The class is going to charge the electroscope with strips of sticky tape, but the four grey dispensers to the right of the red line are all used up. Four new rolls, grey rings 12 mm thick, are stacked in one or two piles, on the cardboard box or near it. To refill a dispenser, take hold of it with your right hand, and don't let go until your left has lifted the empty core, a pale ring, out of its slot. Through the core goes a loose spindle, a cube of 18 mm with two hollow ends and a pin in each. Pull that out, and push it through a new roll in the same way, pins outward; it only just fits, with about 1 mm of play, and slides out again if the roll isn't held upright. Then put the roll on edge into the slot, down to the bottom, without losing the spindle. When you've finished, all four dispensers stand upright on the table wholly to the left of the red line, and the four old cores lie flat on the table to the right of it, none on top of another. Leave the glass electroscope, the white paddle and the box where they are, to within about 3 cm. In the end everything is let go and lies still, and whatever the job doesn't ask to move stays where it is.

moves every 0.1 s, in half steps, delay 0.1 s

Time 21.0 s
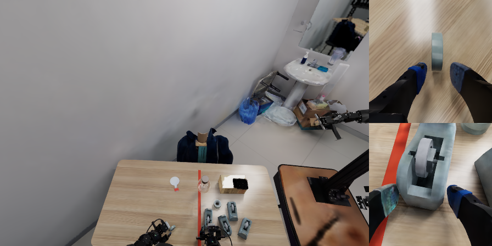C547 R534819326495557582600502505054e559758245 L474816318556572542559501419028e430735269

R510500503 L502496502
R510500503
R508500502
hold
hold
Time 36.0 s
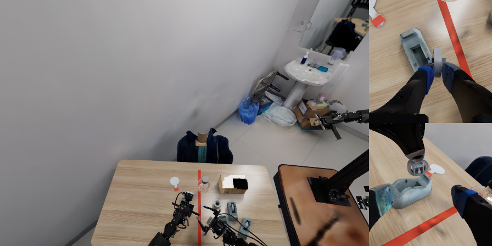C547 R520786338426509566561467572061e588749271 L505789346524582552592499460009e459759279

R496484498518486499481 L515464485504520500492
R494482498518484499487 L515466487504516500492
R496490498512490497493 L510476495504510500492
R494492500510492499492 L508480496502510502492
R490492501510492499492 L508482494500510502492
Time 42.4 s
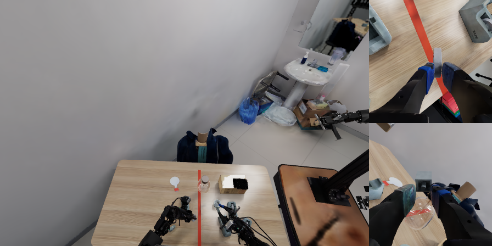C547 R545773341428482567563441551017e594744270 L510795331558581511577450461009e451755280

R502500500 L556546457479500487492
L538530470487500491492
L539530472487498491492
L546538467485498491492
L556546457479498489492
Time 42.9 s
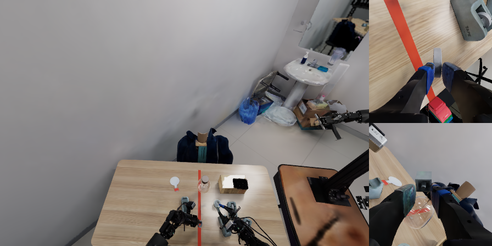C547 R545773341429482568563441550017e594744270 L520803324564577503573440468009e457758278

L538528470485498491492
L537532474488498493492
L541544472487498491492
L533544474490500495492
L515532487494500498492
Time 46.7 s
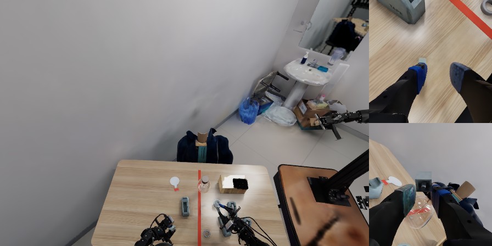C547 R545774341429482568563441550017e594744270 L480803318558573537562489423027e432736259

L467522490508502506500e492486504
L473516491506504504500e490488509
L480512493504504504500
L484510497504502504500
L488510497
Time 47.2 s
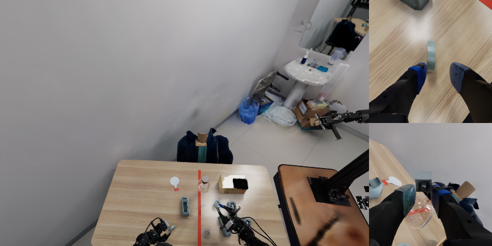C547 R545774341429482568563441550017e594744270 L474807316557571541561497421027e431734259

L488514495502502502500
L488514497504502502500
L488512495504502502500
L492508498
L496506500
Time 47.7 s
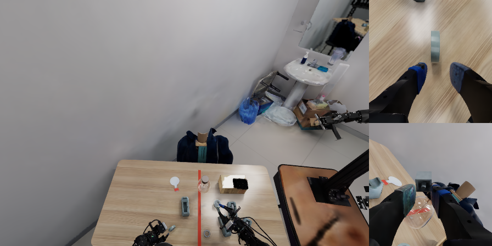C547 R545774341429482568563441550017e594744270 L471810315556571542559500419027e431734259

hold
Le496496506
Le496496506
hold
L496498504
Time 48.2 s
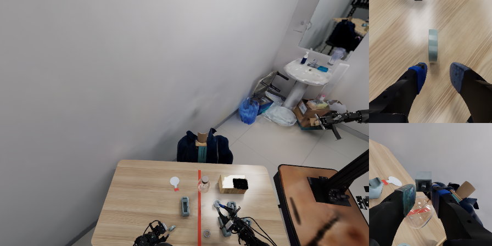C547 R545774341429482568563441550017e594744270 L472811315557571542559500419027e431734259

hold
hold
hold
hold
hold
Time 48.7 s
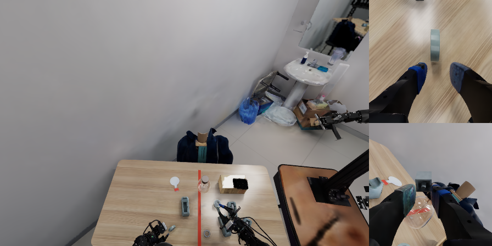C547 R545774341429482568563441550017e594744270 L471811315556571542559500419027e431734259

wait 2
L504504504
L509508510
L511512513
L515514511
L512512507
L512510505
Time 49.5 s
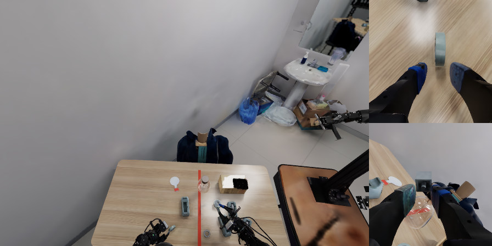C547 R545774341429482568563441550017e594744270 L472813318556571542559501420027e432737260

L512512505
L512512503
L510510503
L510510501e503506510
L508508500500502500473e501502510
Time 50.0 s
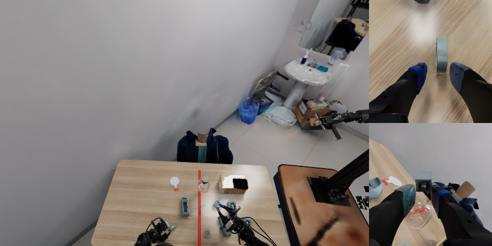C547 R545774341429482568563441550017e594744270 L474815319556571542559501420027e434740261

L504504500500502500473
L500500504500500500486
L500500500500500500490
L502500498500500500490
L502502498500500500490
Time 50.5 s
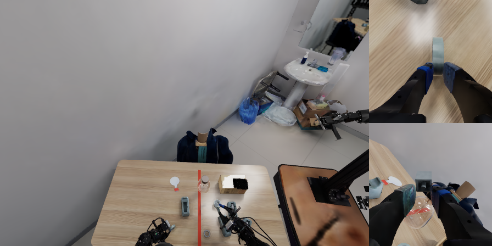C547 R545774341429482568563441550017e594744270 L475815319557571542559501419011e433740262

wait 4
R492502498500498500490 L500486500
R484504497500494500490 L500474500
R468510492502486502490 L510452507500496502490
R451514487504478502490 L519436515498494504490
R462512492502484502490 L519448511
R464510492502486502490 L527458517500494502490
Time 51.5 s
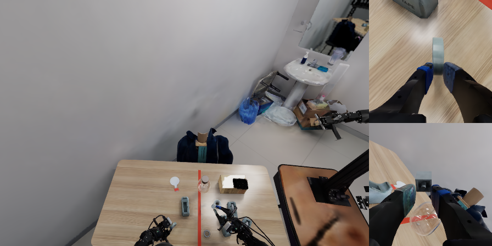C547 R540776339423480561559440554017e591747272 L478806321555572543561501421011e431736262

R455514488502480502490 L535462522496488504490
R449516487502478504490 L550450531500488500490
R451514491502480504490 L552448537500488500490
R451514491502482502490 L556446541500486500490
R454512493502482502490 L558446543502486498490
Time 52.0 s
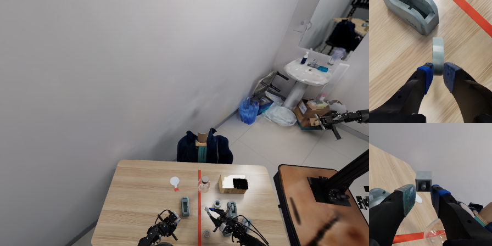C547 R530779337416478549551440561017e586750277 L485798325546577544569501428011e432738263

R458508496500484502490 L562446541502488498490
R464506502500488502490 L562444541500486500490
R466504504502490502490 L562444541502488498490
R472504506500494500490 L556448539504490498490
R480500507 L546456534502492498490
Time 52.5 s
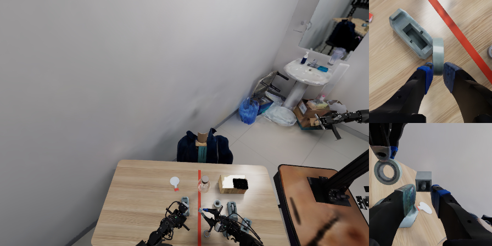C547 R521781336412476540546439565017e579753281 L497788333537580547578501437011e440748270

R486500505 L540462528502494498490
R488502505 L531468524504494498490
R490502505 L527474519504496498490
R492500504 L521480513502496500490
R492500502 L517484511
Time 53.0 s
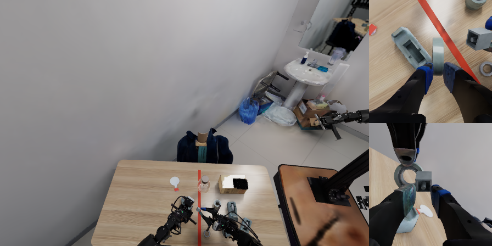C547 R519781338411476539546439565017e578753283 L504782338534580549581501442012e447753277

R492502500 L517484511
R492502500 L515486511502498498490
R492500502 L513486509500496500490
R494500502 L512488507
R494500502 L510490507
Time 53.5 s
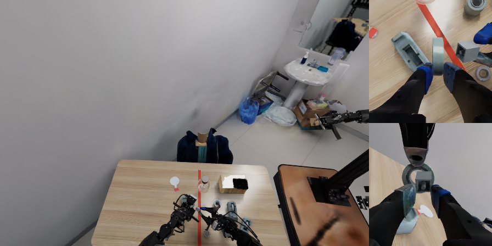C547 R518781338411476539546440565017e577754283 L507780339533581549582501443012e451755281

R496502500 L504494506
L500498504
hold
hold
hold
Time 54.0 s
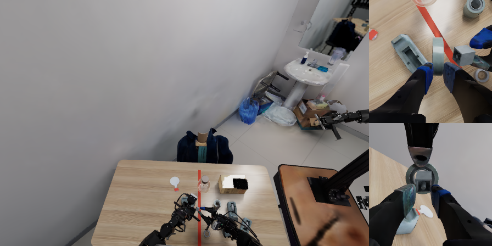C547 R517781338411476539545440565017e577754283 L508779340533581549583501444012e451755282

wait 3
R488504507
R481506511500504498490
R482502509
R488500505
R490500507
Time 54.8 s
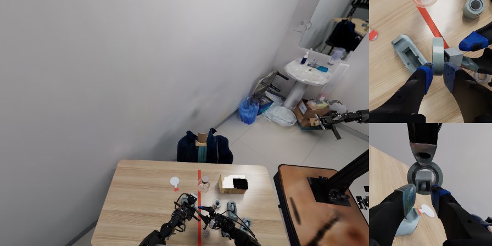C547 R515782340411477541545440566017e575754284 L508779340533580549583501444012e452755282

R490500507
R492500508
R496502506500502498490
R496502506498504496490
R496502504491512488490
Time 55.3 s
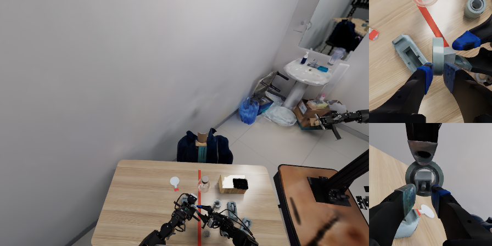C547 R513783342412478541546440565017e574754285 L507779340532581550583502444012e452755282

R496498502487520481490 L504498498
R498494496483522477490 L508500494
R498494494483524475490 L508500494
R498494494489514487490 L506498496
R498494496496504498490
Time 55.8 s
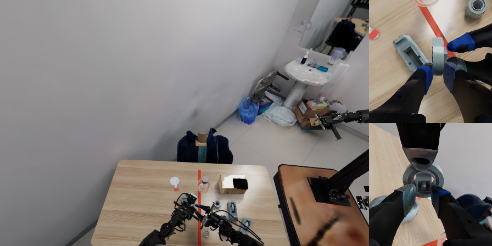C547 R511782343417499556545439565017e582752279 L507779340532581550583501444012e452755282

hold
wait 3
R502500498
hold
R500500498500500500517
R500500498502500500517
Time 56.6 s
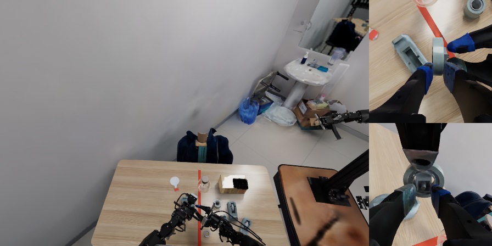C547 R511782342418500557545440565018e583752278 L508779340532581549583501444012e452755282

R502500498502500500512
hold
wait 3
R502498498
R504498498
R506498496
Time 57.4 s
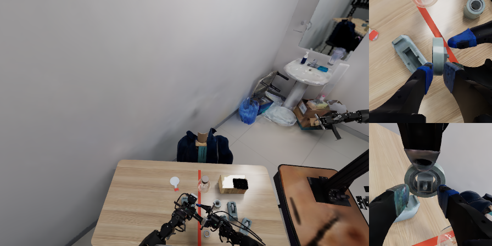C547 R511782342418500557546440565031e584752278 L508779340533581550583501444012e452755282

R510500493
R515500489 Le488490507
R519500487 Le486490509
R535500480498502500500 L492504504502496502490
R549500475496504500500 L492506506502494500490
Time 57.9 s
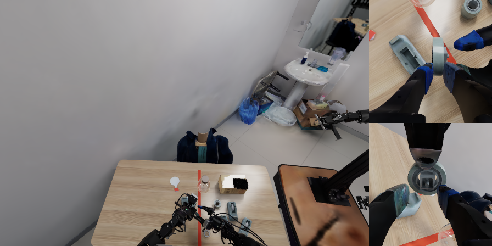C547 R514782339418500557545440566031e586750276 L509779340533580549582500443012e451754283

R551504485488510499500 L492516506498488500490
R546506497480516497500 L488524507496484500490
R539506512474522497500 L486534509494478500490
R537508518470524500500 L486538509494474500490
R535508520470524500500 L486540509492470500490
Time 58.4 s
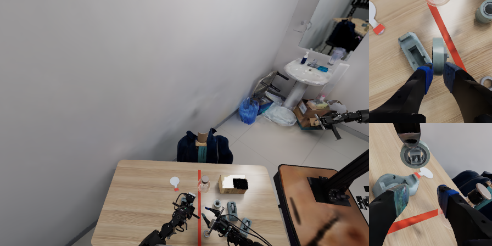C547 R525783339426510567554449567031e592746271 L505783343525581553589502455012e452755282

R535506520470524498500 L488540507492470500490
R533506520470524498500 L490538507490470501490
R533504520470524500500 L492536506488472501490
R533504520470524500500 L492530508488472501490e544518496
R533504522470524498500 L493526510490472501490e552518495
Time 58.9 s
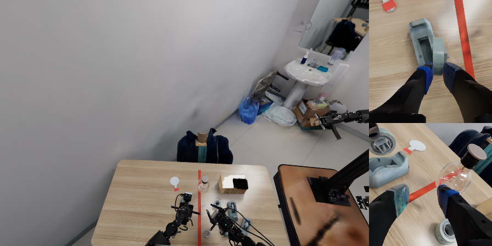C547 R534786344443530576569468565031e595743269 L501792346510585552598501479012e458758281

R533504522472524498500 L497526510490472497490
R531502524472524500500 L496530504486474497490
R533500526472524500500 L492522508490476499490
R536498528474526499500 L493512512494480500490e544508498
R534496528474526497500e491508513 L497508510496486498490e544508492
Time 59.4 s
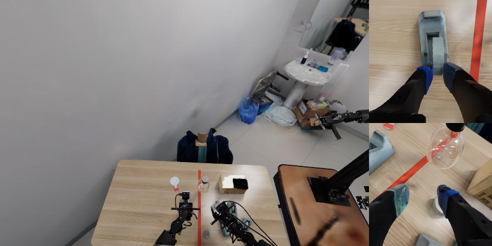C547 R543789348460553575582484555031e596742270 L499797348499589546600501500012e467761281

R534498528472526498500 L506508502496490494490
R530496528474526501500 L506508496496496498490
R532498528474526499500
R528520529472526500510 Le514502493
R520536529474526499510 Le516502491
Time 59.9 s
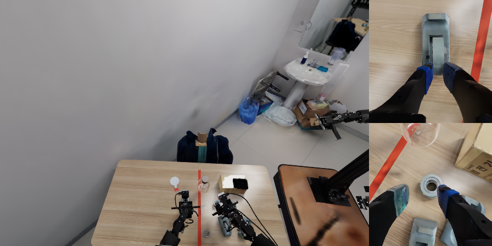C547 R552792353478573565592494538033e593744275 L499798349497590544600501505012e472762281

R509548522478520499523 L504502496
R501542516484514501518 L502502498
R498540508486510501510
R498532506490508499500
R498526506492506498500
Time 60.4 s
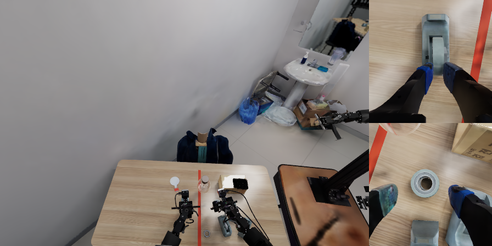C547 R554802357486582555597499525057e587748282 L499798349497590544600500506012e474762280

R498518504494504500500
R500514504496504500508
R500514504496504500508
R498514504496504500505
R500514504494504500500
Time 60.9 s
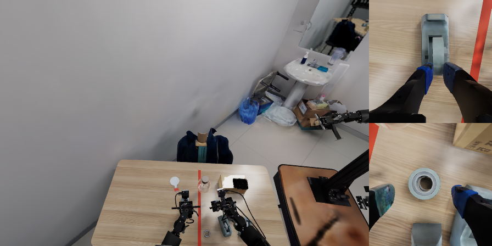C547 R554807357489585552598500521064e584749284 L499798349497590544600500506012e474762280

R498514504494504500500
R500508502
Le510502495
Le510502495
hold
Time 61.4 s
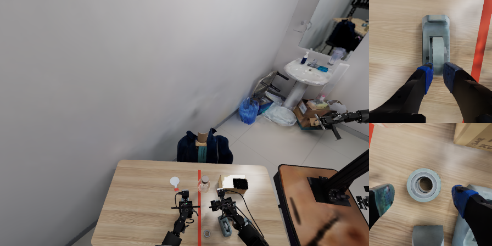C547 R554809358490586550598501519065e582750285 L499798349497590544600501506012e474762280

hold
hold
L498508500496500500490
L500518500494500500490
L498520502494500500490
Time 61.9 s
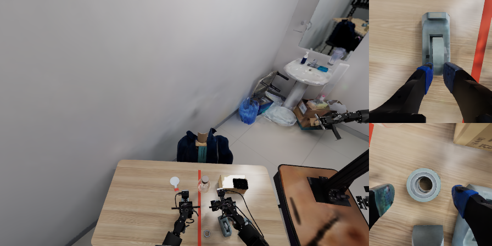C547 R554809358490586550598501518065e582750285 L499800348497591542600501506012e475762280

L500514504494500500490
L494510506
L492508506496500498490
L492512506
L494512506496500500490
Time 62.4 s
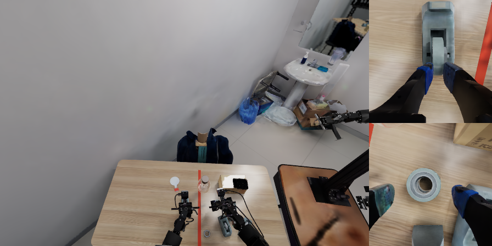C547 R554809358490586550598501518065e582750285 L498804348497593537600501506012e476762281

L498512506494500500490
L500510508
L506508508498500498490
L510508505496500498490e499496516
L512504505e499496516
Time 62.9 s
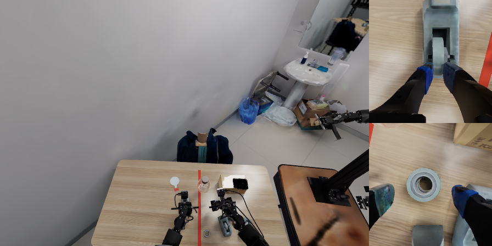C547 R554809358490586550598501518065e582750285 L498808348497595532600501506012e476762282

L507502510500500502490
L502506508498500502490
L500506504
hold
hold
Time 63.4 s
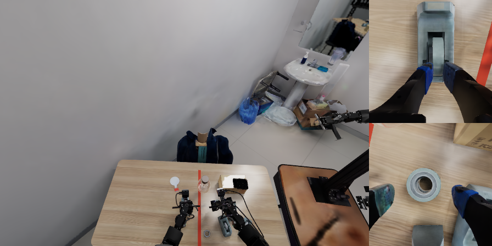C547 R554809358490586550598501518065e582750285 L499808350497595531600501506012e476761285

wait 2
L500504498
L500504498
L500504498
L500504498
L500504496
L500504496
L500504496
L500504496
R498512502 L500502496498500500520
R496524502 L500502496498500500520
R494532500 L500502498500500500535
R494532500 L502498502502500498522
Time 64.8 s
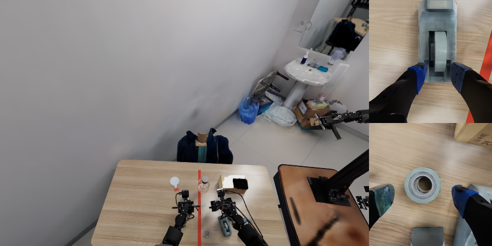C547 R554812358490586549598501518065e581750286 L499809349496595530600502506033e476761285

R496528500 L502500500500500498530
R498522500 L500502504502500500520
R498510500 L500508504502500500510
R498504500 L500512504
L502518502
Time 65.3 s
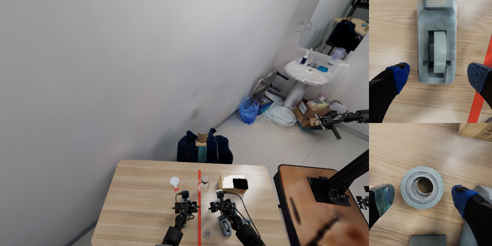C547 R553816358490587549598501518065e579751286 L499811349497595531600502506068e477761285

L502518502
R496498502 L502516502
R496498502 L500514502
L500508502e494498506
L500508502e492498506
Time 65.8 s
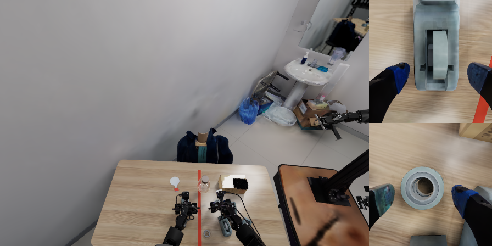C547 R553816358490586549598501518065e579751286 L500815349498595530600501505068e477761285

L498510506
L494508506
R500500500502498500460 L496500508502498500460
R500500500500500500460 L498494508502498500460
R502502498500500498460 L502494508502500498460
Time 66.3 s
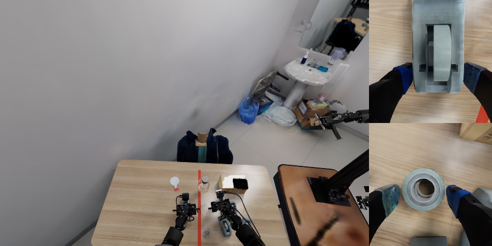C547 R553816358489586550598501519050e578751286 L499818348497596529600501506053e477761285

R502500498500500498460 L500494508502500500460
R502500498500500500460 L500494508502500500460
R500502498500500500460 L500494508502500500460
R500500500 L500496508
L500496506
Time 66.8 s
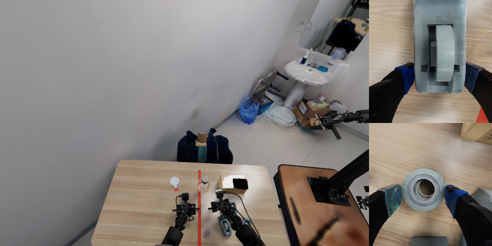C547 R553816358489586550598501519047e578751286 L499818348497596529600501506052e477761285

L500496506
L500496504
L500496504
L500498504
hold
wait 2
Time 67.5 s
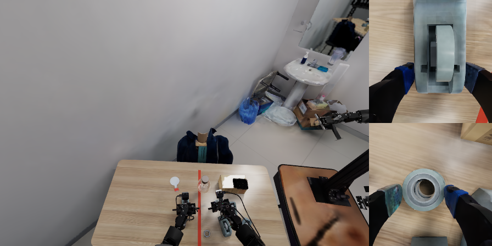C547 R553816358489586550598501519047e579751286 L499817349497595530600501506052e476761285

hold
R500498500 L500494498
R500494500 L500490498
R500482500 L482482499
R500474500 L462482498
R504468500504498498490 L436488498
R504462500506498498490 L418496496500496502490
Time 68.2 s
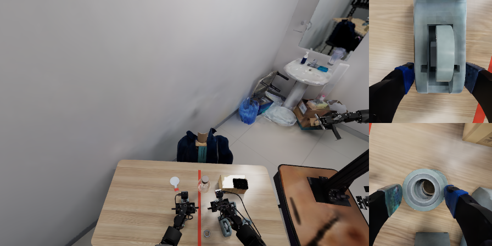C547 R552813358489586550598501520047e580751286 L497814349499595530600500505052e474761285

R504464498506498498490 L420500494
R504462498508496498490 L420502494
R504460496510494497490 L420502494498496500490
R506456494512494497490 L412502495
R506472496506496498490 L438502495
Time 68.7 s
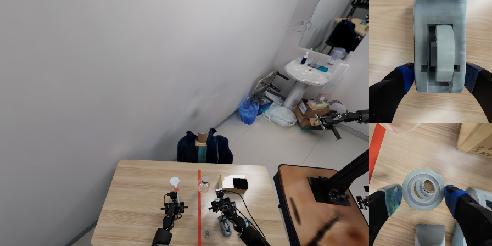C547 R552804357488582556597498524047e585749283 L480813349499595530600499506052e465760282

R506472496506496496490 L440502495
R504464496510494495490 L434502496
R502454494514492495490 L414502497
R504472496508494498490 L432502496498494504490
R502476498508494498490 L438502493
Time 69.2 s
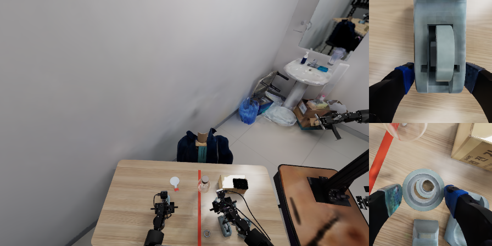C547 R552796355487578561596494528047e589747280 L465813349498595531600500507052e457758280

R502474498512494497490 L434502496
R498468496514492495490 L412502495500494502490
R500478498508496498490 L434500496500494504490
R498482500510494497490 L440502493
R496480498514492495490 L434502496
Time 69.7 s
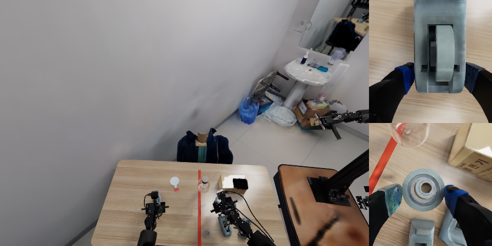C547 R552790355486574566594489532047e592745278 L452813349498595531600500508052e452756280

R494482498514492495490 L422500496498494502490
R490482497516490495490 L430500500500494502490
R490480499520488495490 L448504503
R488478497520486493490 L466510500
R488480497520486493490 L480512501
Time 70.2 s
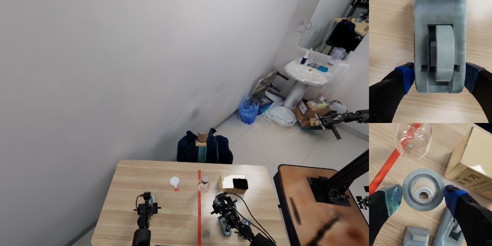C547 R550785355483564575591480537047e593744275 L439815348498595530600500509052e449753281

R486478497520486495490e503502484 L490510503
R488480497520486493490e503502484 L496508500
R488480497520486495490 L498506500
R486480497520486495490 L498504500
R488480495520486493490 L498502500500498500515
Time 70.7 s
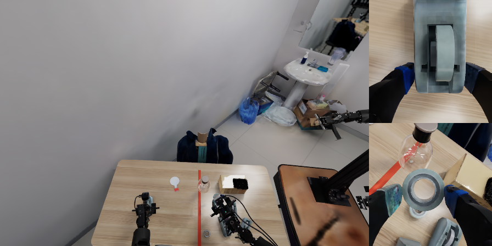C547 R547779355477550583585468542047e595743272 L437817348497595530599500510052e448753282

R486480495520486493490 L498500500500498500515
R486480497520486493490 L498500500500498500514
R486480497520488493490 L498504494
R486482495520488495490 L498488494498500500500
R484484493522486495490 L500470494500504500500
